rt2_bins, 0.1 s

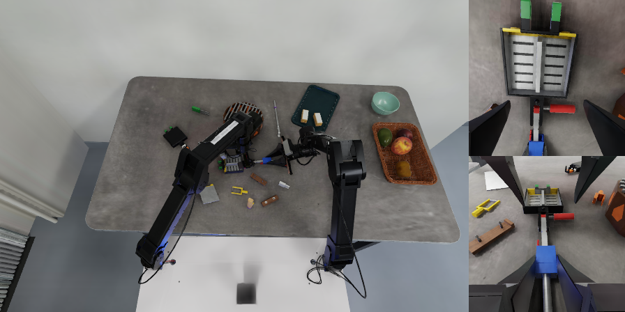R 400 -112 13, -9 88 -47, 99 10 -1, 24. L 398 -1 37, 2 -5 -100, 98 19 1, 86. Camera -126 47 979, 49 -1 -87, 1 -100 2

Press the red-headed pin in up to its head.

0 128 127 128 128 128 128 255 132 123 128 125 128 134 0
